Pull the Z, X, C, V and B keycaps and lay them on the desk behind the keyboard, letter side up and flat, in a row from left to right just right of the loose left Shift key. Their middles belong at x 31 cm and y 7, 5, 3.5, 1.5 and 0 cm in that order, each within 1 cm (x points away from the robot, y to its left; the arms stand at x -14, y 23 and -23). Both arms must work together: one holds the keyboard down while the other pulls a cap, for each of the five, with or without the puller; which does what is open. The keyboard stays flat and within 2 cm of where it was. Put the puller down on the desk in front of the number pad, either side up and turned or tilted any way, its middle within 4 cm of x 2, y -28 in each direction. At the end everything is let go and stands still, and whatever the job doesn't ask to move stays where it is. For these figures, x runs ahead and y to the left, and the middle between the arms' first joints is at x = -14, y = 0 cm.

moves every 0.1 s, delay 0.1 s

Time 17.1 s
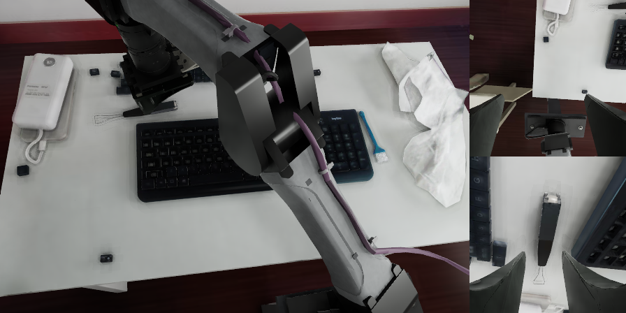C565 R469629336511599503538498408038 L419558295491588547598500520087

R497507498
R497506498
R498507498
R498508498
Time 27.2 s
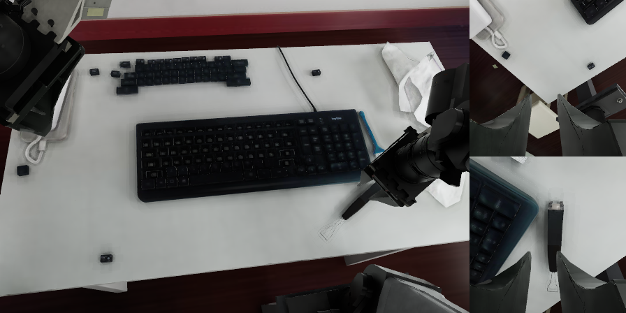C565 R568626297511597522564510424027 L450583299511597522580504441027

R499488502500489503500 L533534506492528505500
R498480502498478506500 L533534505492528505500
R488473515498468509500 L533535505492528505500
R479470530500463510500 L532536505492528505500
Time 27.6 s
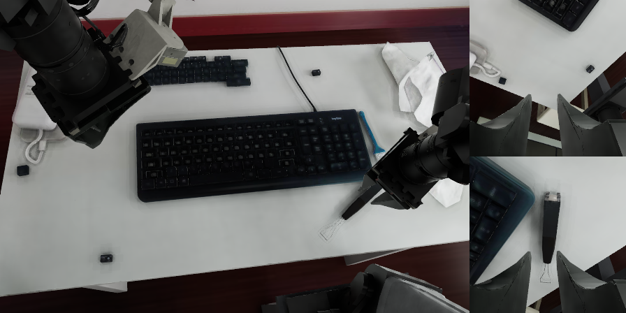C565 R567624295504598518571509430027 L462594301512599509560501420027

R469478537500461511473 L530538504492528504500
R462485539500461512473 L528540504492528504500
R460492538499462513489 L524540503492529504500
R460494537498462513500 L521539502492529504500
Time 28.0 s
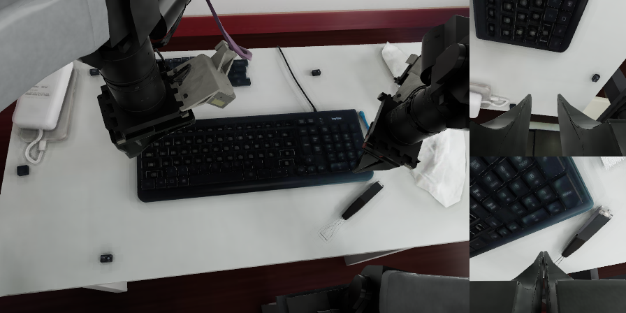C565 R559620306487598512591517461000 L472605302508600498535495407027

R468502529498462513500 L516534501494522503500
R475509522499462513500 L512529502497514501500
R485508512500468511500 L507520501499507501500
R490505508501474509500 L504515499499504501500
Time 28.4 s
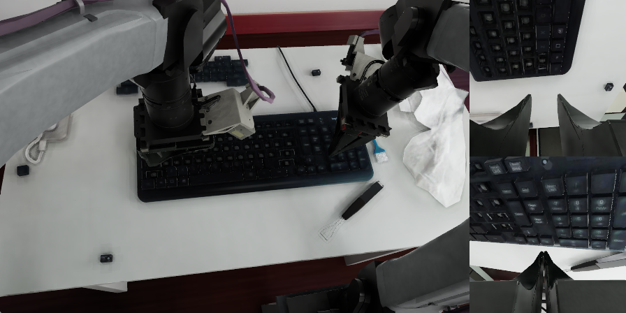C565 R550623313473596498596527494000 L478615304505599491516491402027

R493498508503483506500 L503510498498503501500
R494496508503490504500 L502508498498503501500
R494494507502494503500 L501507498498502501500
R494494506502496502500 L502506498
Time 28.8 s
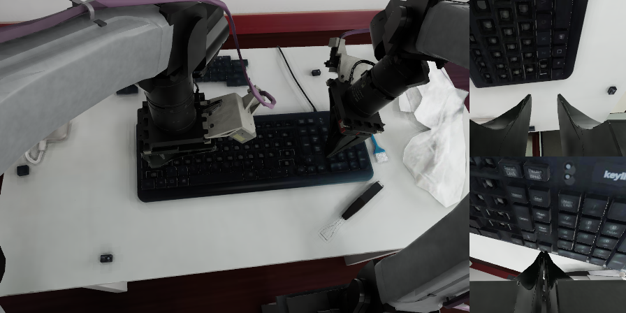C565 R550625314468595494594532509000 L478617304505599491515491402027

R494494506501497502500 L502506498
R494495506501498502500 L502506498
R496496505 L501505498
R497498502 L501503499
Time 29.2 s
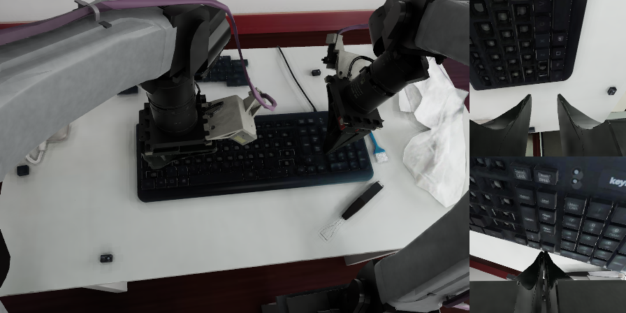C565 R549624315467594494594533511000 L478618303504599490514490402027

R499499501
hold
hold
hold
